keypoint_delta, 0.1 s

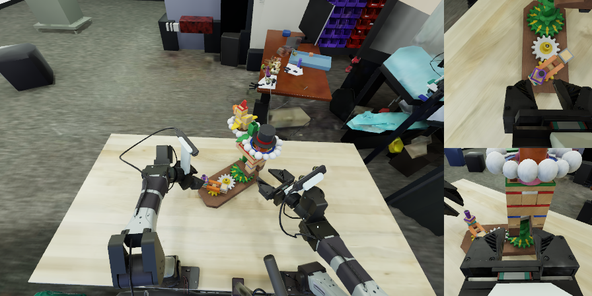R 186 645 389, -53 17 83, 84 -1 54, 52. L -84 703 417, 56 72 42, 60 1 -80, 43. Camera 865, 2 78 63, 100 -2 0

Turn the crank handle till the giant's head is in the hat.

done
